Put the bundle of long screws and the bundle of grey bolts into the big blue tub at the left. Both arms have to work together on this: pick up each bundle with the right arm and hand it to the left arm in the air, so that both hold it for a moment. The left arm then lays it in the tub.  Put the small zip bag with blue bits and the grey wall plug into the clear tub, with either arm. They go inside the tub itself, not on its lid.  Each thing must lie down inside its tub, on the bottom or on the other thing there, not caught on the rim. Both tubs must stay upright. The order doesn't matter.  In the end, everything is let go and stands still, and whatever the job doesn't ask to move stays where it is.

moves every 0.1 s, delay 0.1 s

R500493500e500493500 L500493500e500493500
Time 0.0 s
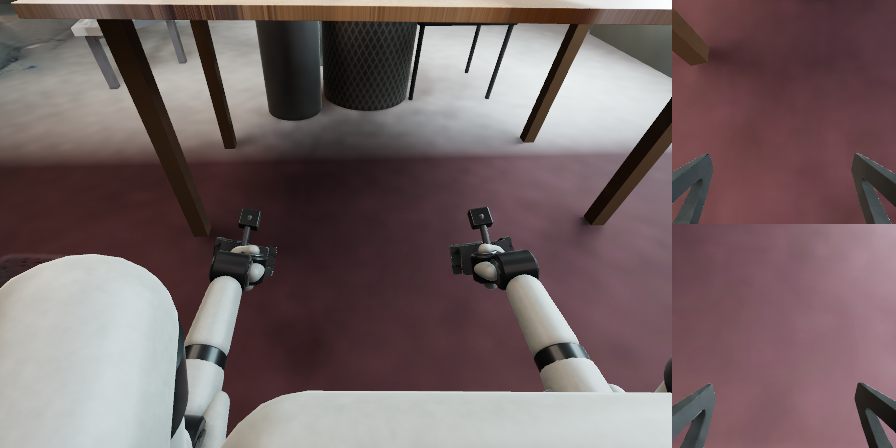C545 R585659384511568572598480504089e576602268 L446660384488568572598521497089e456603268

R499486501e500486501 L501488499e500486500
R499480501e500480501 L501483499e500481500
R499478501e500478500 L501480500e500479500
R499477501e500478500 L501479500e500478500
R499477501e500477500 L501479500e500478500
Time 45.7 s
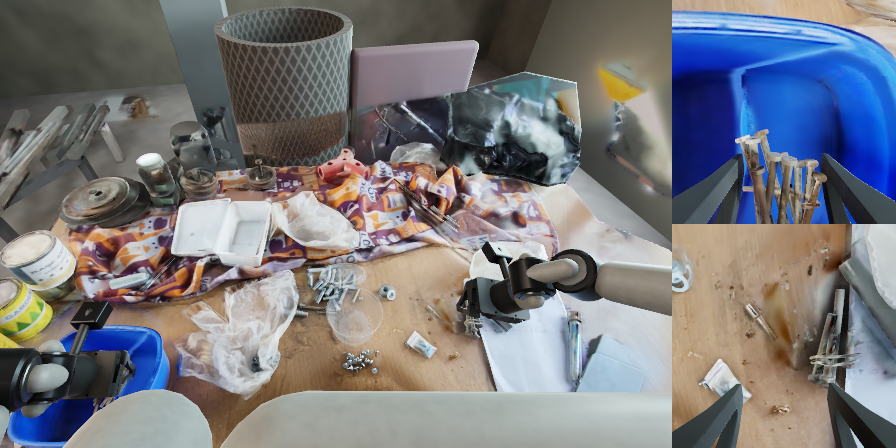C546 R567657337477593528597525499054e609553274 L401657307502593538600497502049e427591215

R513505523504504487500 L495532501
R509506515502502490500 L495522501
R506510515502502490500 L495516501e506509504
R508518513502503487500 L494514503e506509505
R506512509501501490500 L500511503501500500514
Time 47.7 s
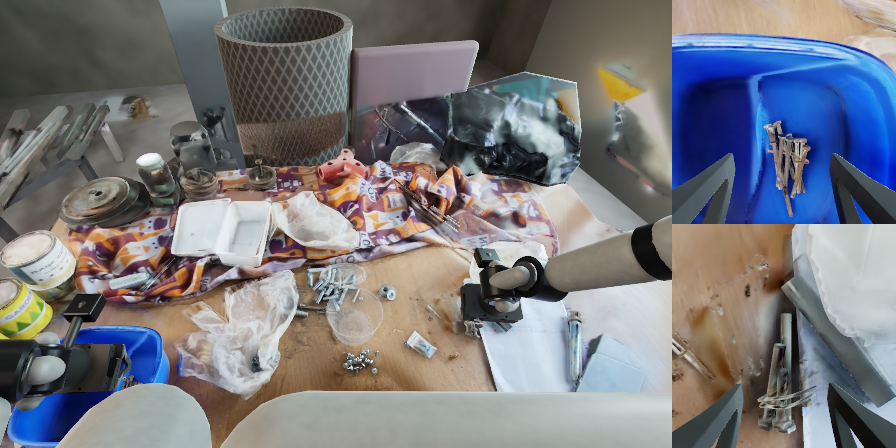C546 R573666343502595531600500493054e589546293 L398651308497592538600502503061e428592215

L502486499
L502484501
L503489500
L503490500
L503491500
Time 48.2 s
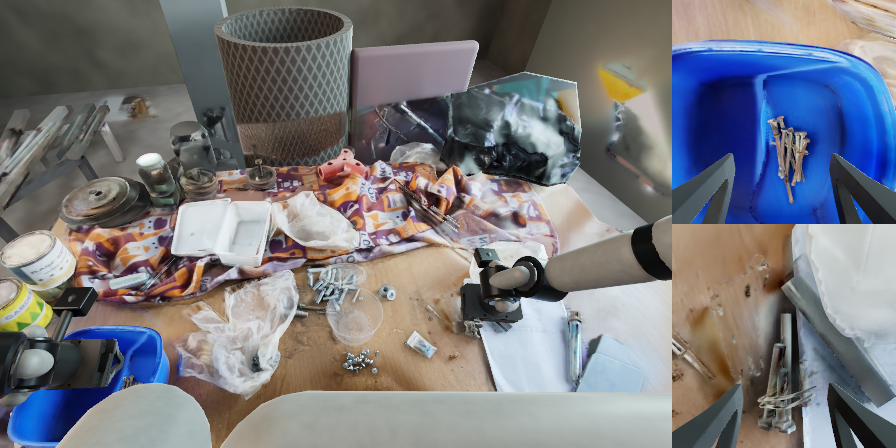C546 R573666343502595531600500493054e589546293 L398645307496592538600502504061e429592215

L503491501
L503491501
L503490501
L503493501
L503497500
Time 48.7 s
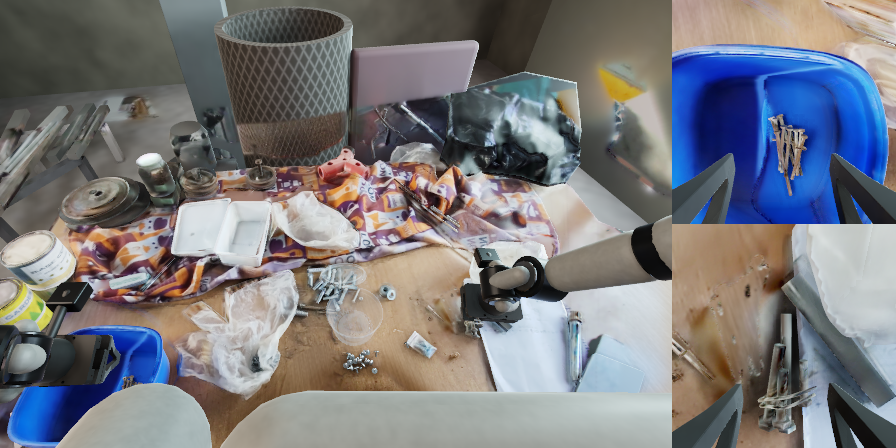C546 R573666343502595531600500493054e589546293 L398642307496592538600502504061e428592215

L504499500
L503498500
L503498501
L503498501
L502499500
hold
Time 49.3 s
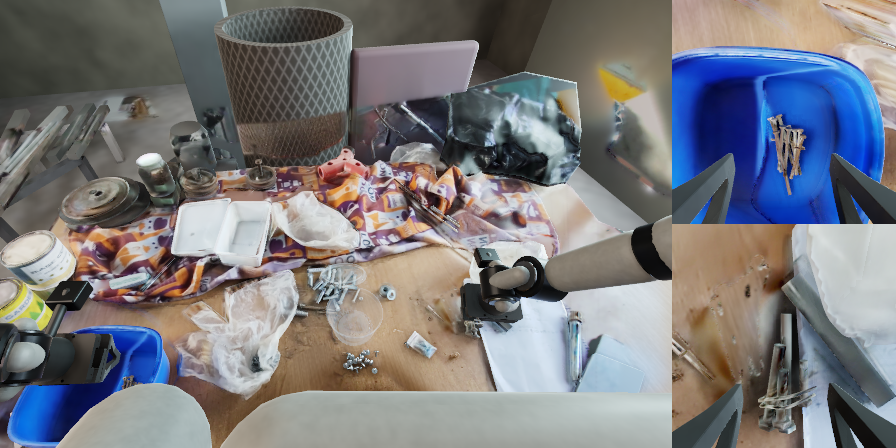C546 R573666343502595531600500493054e589546294 L398641307497592538600502504061e428591215

hold
L500498501
R501502499500501498500
R501505498500501497500
R501505499500500497500
R498506499500500498500
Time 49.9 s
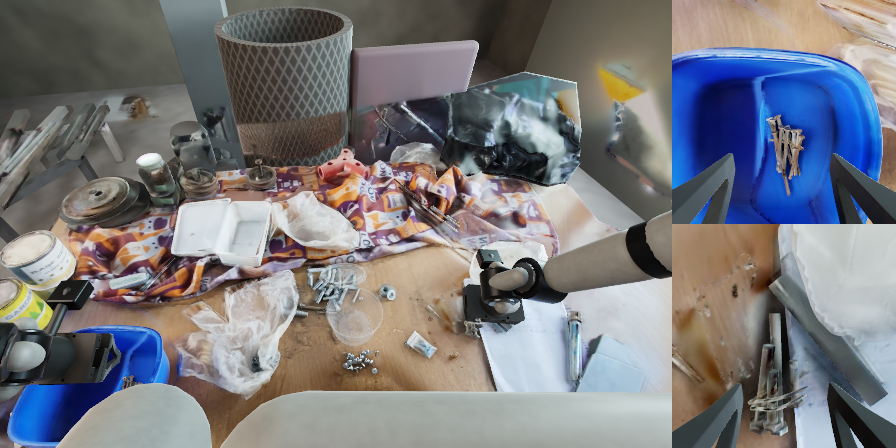C546 R575667343505595530600498491054e587546295 L399641307497592538600501503061e428591215

R502506499500501497500
R502506498
R499505500
R500506500
R501506499
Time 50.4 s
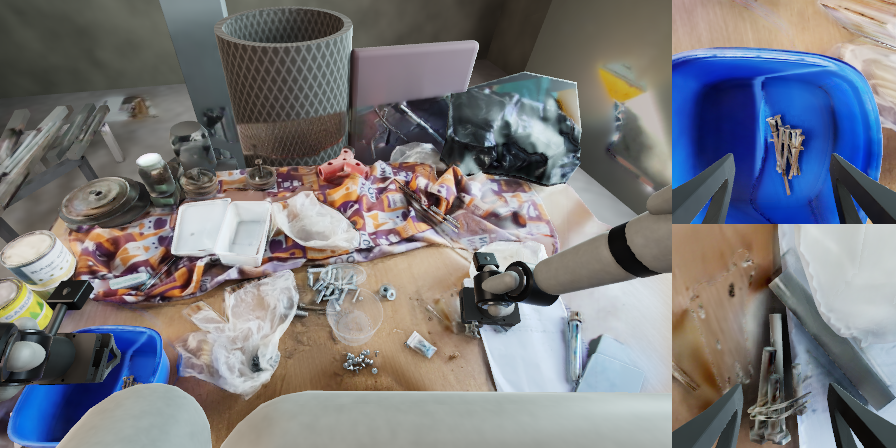C546 R575670343508595530599495490054e584547296 L399641307497592538600501503061e428591215

R499508498
R499508499
R498507499
R498506500
R498506500
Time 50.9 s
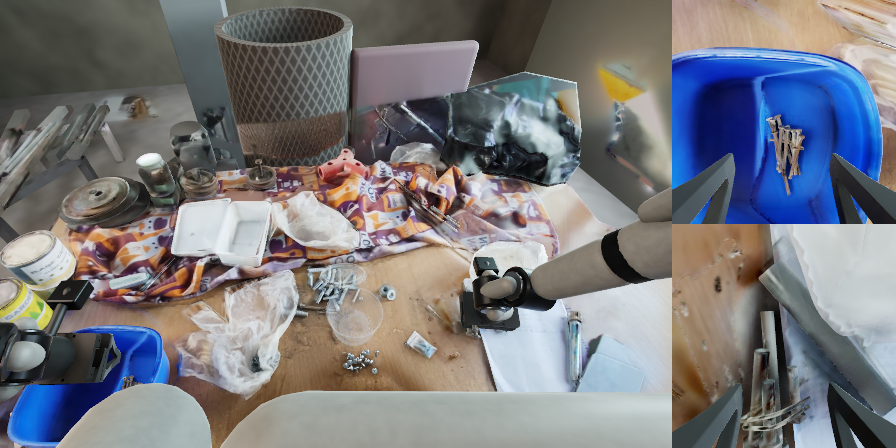C546 R576673342509595530599494489054e583550296 L399641307497592538600501503061e428591215

R498506500
R497506499
R497506500
R497506501e503508497
R500500500500500500500
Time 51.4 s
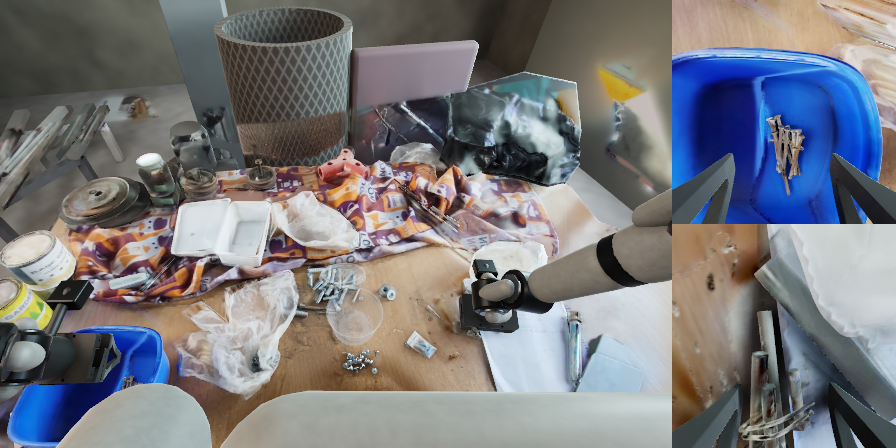C546 R576675342509595529599494489054e583552297 L399641308498592538600501503061e428591215

R500500500
R497501501
R497502500
R500501498
R501500498
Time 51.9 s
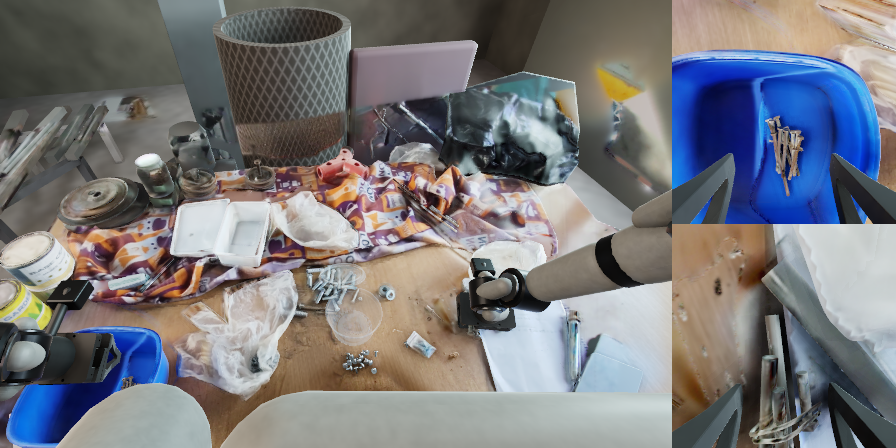C546 R575675343509595529599494489054e583552296 L399641307497592538600501503061e428591215

R500500498500499500493
R500500500500499500493
R500500499500499500486
R499501498499499501486
R500501498500499500486
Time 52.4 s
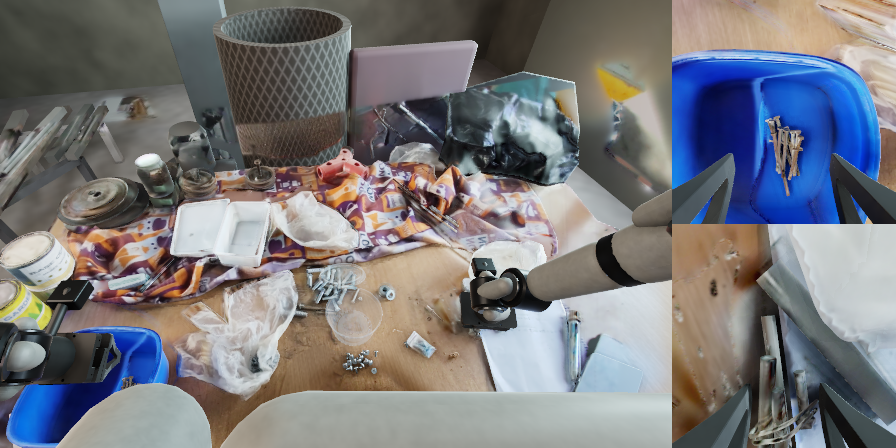C546 R576674343510595530599494489042e583552297 L399641307497592538600501503061e428591215

R499501499500499501486
R500501498499499500493
R500500499500499500493
R499500499500500500493
hold
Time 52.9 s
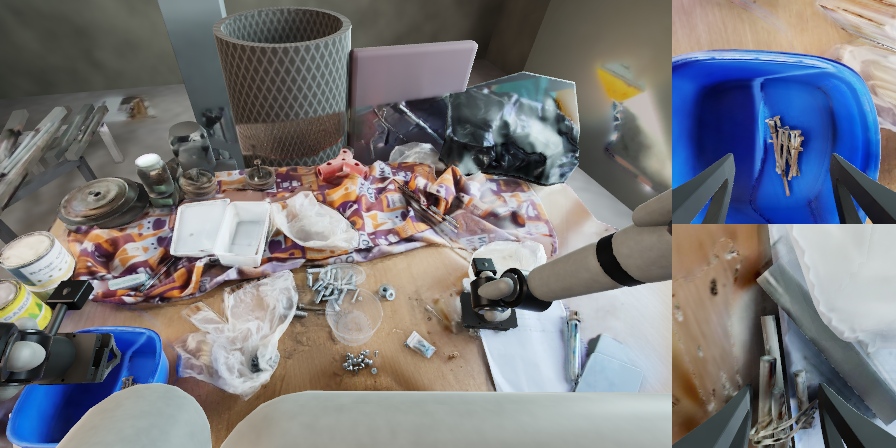C546 R576674343509595530599494489041e583551296 L399641307497592538600501503061e428591215

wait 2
R500485500500499502490
R500470501500499503490
R501471504501499503490
R506469507503499508490e522477487 L511497505502501493493
R502468501502497515490e530474480 L522495510504501486493
R494467499502495518490 L527493514505500483491
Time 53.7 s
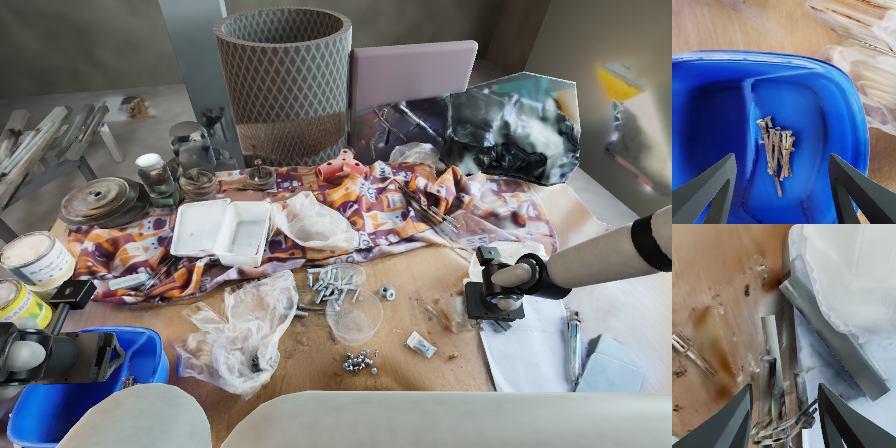C546 R573664342497595530600505494041e588542294 L402641308504592539600495502056e428592216

R488468503503496518490 L527492515505500482500
R475474504503496517490 L526493514504500482500
R467480501502495517490 L526495513504500483500
R473486500502496512490e511501491 L518496510503500489500
R473487501502497511490e512505491 L518496509503500489500e498499504
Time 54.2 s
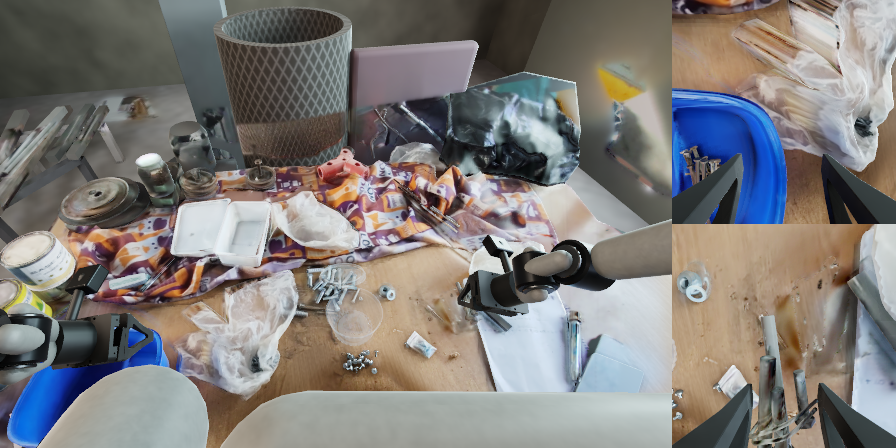C546 R563652341467589531594534502041e596535287 L415637315529584545595468499050e429594220

R473490499501498512490 L520495510503500487500e497499505
R474495493500497512490 L516497509502501489500
R469492494500496513490 L516496511503501489500
R466488499502496514490 L521494512504501487500
R470487502502497512490e506508496 L519494511504500488500
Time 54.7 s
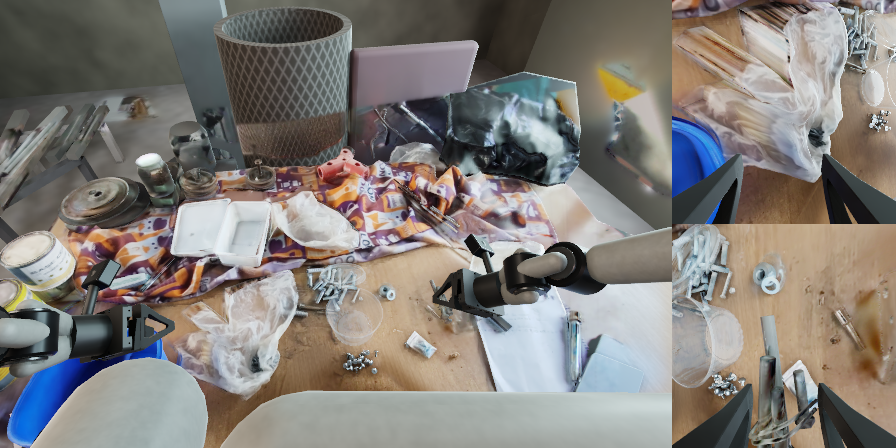C546 R548649339448580530585553507041e599537285 L425635318547575547586449496050e429595222

R469488500502497513490e506511496 L518495511504500488500
R468490496501497514490 L521494512504500486500
R472493494500497512490 L519494511503500488500e499501504
R469491497501497512490 L518494511503500488500e498499504
R465486502503497514490 L518496511503500488500
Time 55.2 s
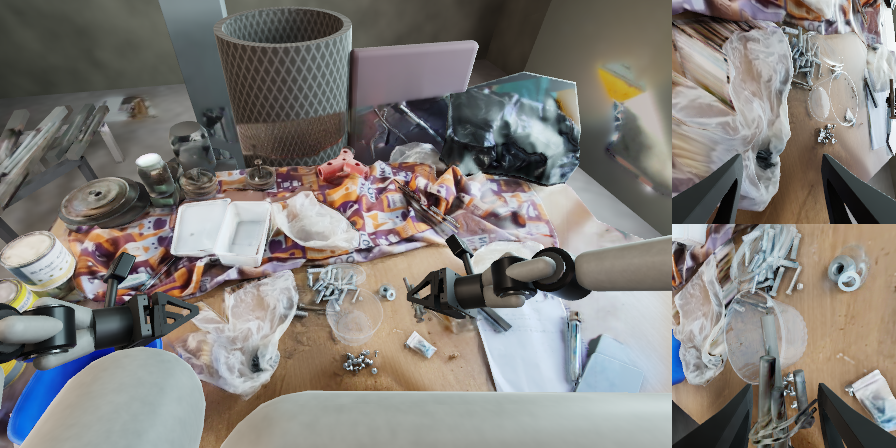C546 R534645338431567528571569511041e600541285 L435632323563559551572431492050e431598225

R465486501503497514490 L517497510503500489500
R465488499502496514490e500517501 L518494512504500488500
R465489498502496514490e499520501 L520493513504500486500e500502505
R468490497501497513490 L519494511504500488500e499500503
R468491494500496513490 L516496510503500489500
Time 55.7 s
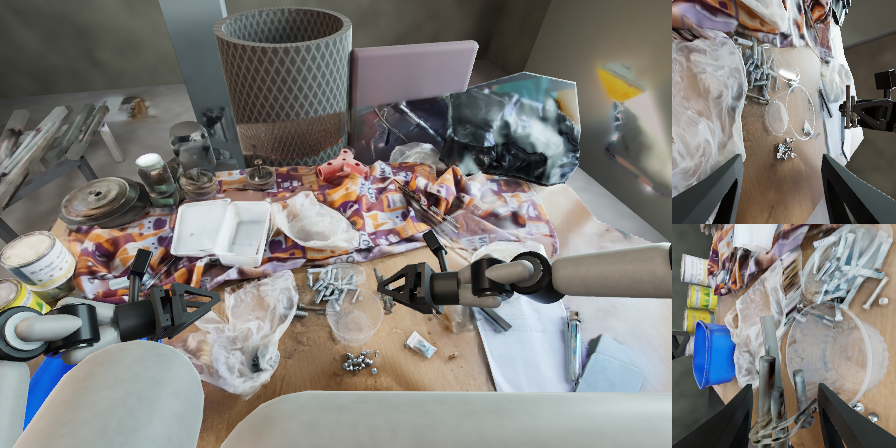C546 R518639338416548526553583517041e599548286 L445629328575541552555417487050e431599228

R464487497501496514490 L517496511503500488500
R468487501502497513490 L518495511503500488500
R469488500502497513490 L518493512504500488500
R467489500503497514490 L520492513504500487500e502503507
R468489499502497513490 L518493511503500488500e501502506
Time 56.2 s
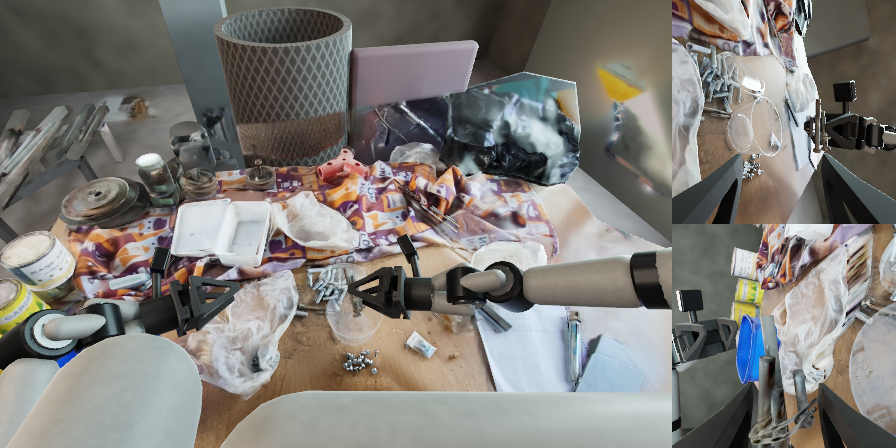C546 R503635335406528521532593520041e596555288 L454628332582524553538409483050e433601231

R467488499502497513490 L517495511503500488500
R469488500502497513490e489524501 L516495511503500488500
R470488500502497512490e489524501 L518494510503500488500
R482494497500498508490 L509495508503499493500
R486496497500498506490 L508496507502499494500
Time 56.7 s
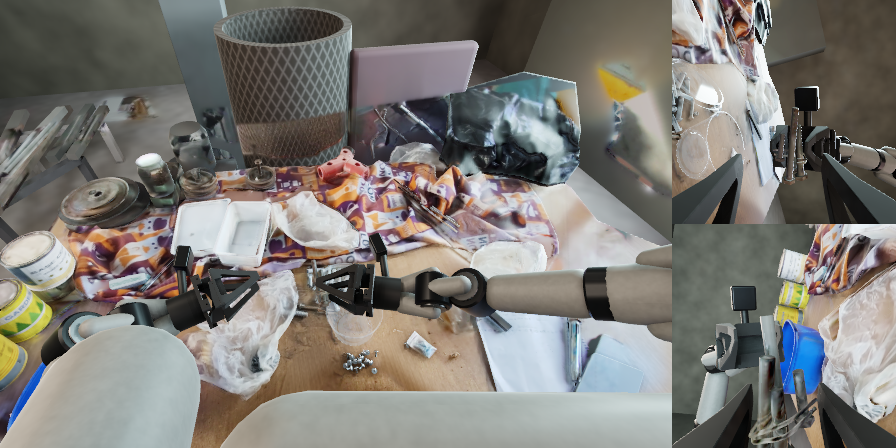C546 R488630335402507517511596524041e590565290 L463625336585505552519404478050e435603234

R486494500501498506490 L508497507502499494500
R484492502502498506490 L509497506502500494500
R486492501501498506490 L507497505502500495500
R489493500501499505490 L505498505501500496500
R492496500501499504490 L505498505501499497500
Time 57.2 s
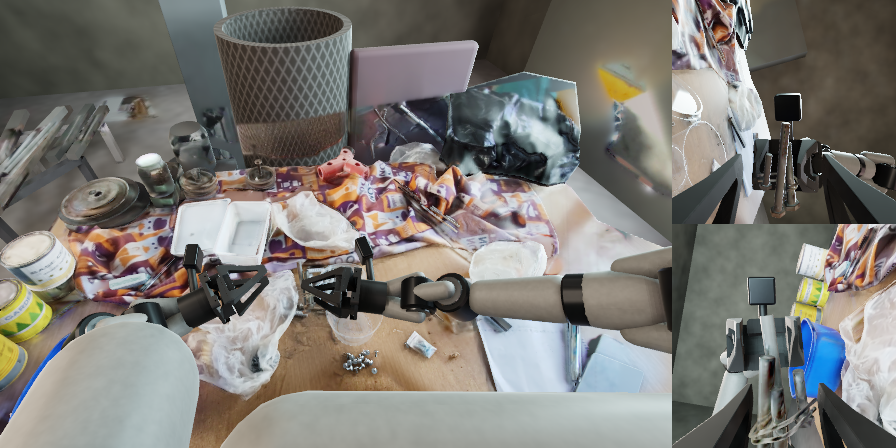C546 R482629333401499514502597524041e587569291 L467624338585496552510404476050e436604235

R492495501501499504490 L504499505501499497500
R492494503501500504490 L505499504501500497500
R491494502501500504490 L505499504501500497500
R494496501501500503490 L503499504
R497496502 L502500503
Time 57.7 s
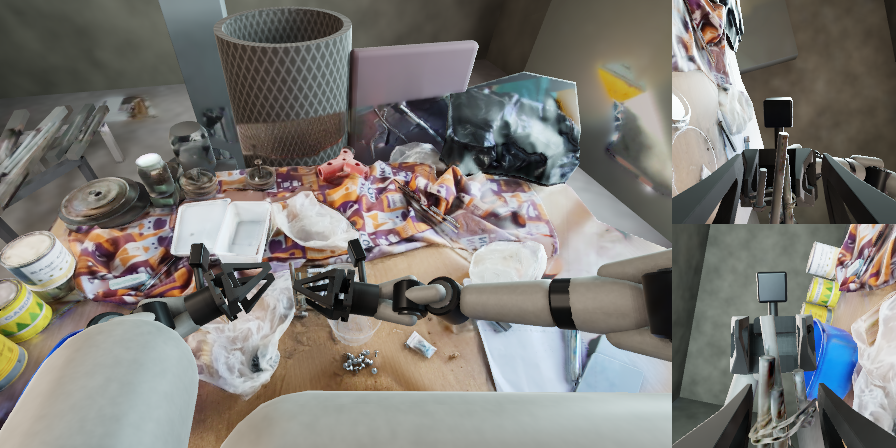C546 R478628333401494513497597524041e584571291 L469623339585492552506403475050e437605237

R500496504
R500496504
R500496504
R500497502
hold
